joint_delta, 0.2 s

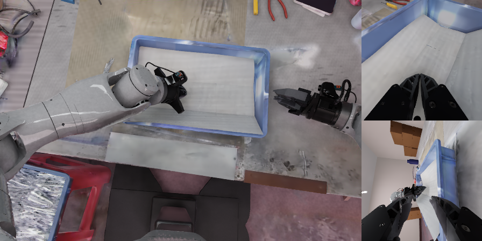R joints -51 -38 12 -44 100 44 70, 417 -252 127, 31 92 -24, -4 -24 -97, 43. L joints 44 -53 -7 -86 -52 34 -2, 437 18 38, 33 -47 -82, -82 -57 0, 0. Camera 150 16 850, 23 0 -97, 10 -99 2

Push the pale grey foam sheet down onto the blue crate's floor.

R502525501478501512503502 L504495505512504491498500
